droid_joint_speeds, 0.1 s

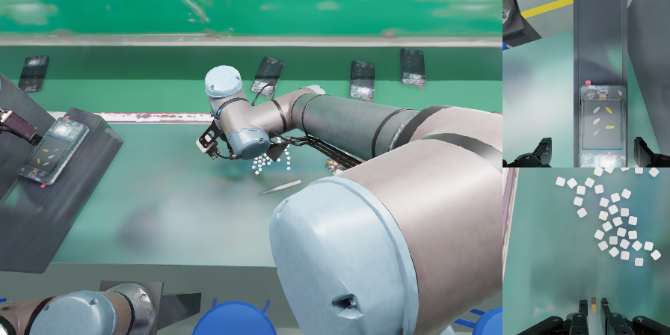R joints 115 -65 108 -132 -90 -72, 457 55 20, 0 0 -100, -99 -14 0, 16. L joints 98 -105 112 -97 -89 27, 359 495 263, 0 0 -100, 31 95 0, 88. Camera 71 -16 754, 41 2 -91, 2 -100 -1

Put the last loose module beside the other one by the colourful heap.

[0.00, 0.00, 0.00, 0.00, 0.00, 0.00, 0.81, 0.00, 0.00, 0.00, 0.00, 0.00, 0.00, 0.00]
